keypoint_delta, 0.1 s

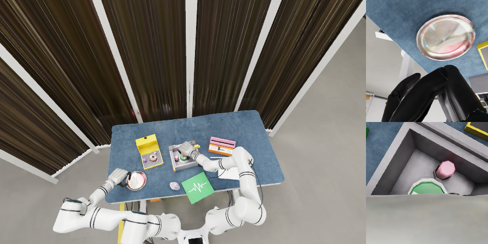R -26 1250 541, -27 93 -26, -69 0 72, 53, tips -21 90 119, -35 133 137, -30 86 77, -42 86 60, -61 80 54. L -374 1195 348, 48 86 -19, 34 1 94, 22, tips 9 94 110, 33 115 140, 31 83 84, 45 84 68, 61 80 58. Camera 1296, -2 83 55, 100 3 0

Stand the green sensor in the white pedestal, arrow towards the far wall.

R501505500490500511510500491t500500500i500500500 L500500500502500505498500496i500500500l500500500
